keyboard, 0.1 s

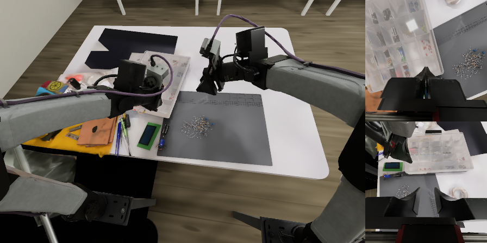R 38 429 373, -85 43 29, 33 0 95, 40. L -123 495 346, 39 71 59, 84 0 -55, 0. Camera 564, -6 89 46, 100 7 0

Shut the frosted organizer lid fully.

R> f2 x1
